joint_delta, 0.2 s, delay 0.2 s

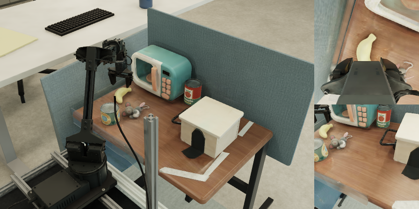R joints 38 37 -19 2 71 13, 337 264 65, 0 -1 -100, 41 -91 1, 55. Camera -337 -606 734, 58 58 -58, 71 -71 0

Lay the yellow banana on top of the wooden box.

R504514526503461504501
